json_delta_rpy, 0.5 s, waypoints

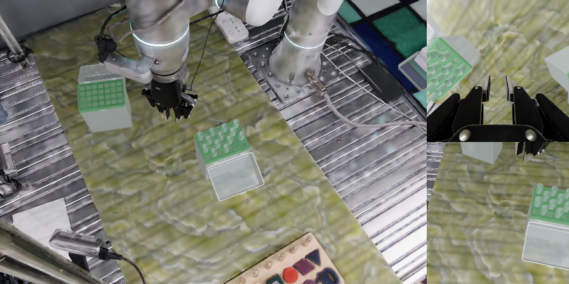R 464 89 201, 0 1 -100, 64 -76 0, 22. Camera 615 528 1008, -23 -37 -90, -88 48 2

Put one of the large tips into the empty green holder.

{"arm": {"position": {"x": -51.6, "y": 101.3, "z": -18.0}, "rotation": {"roll": 0.0, "pitch": 0.5, "yaw": 38.1}}}
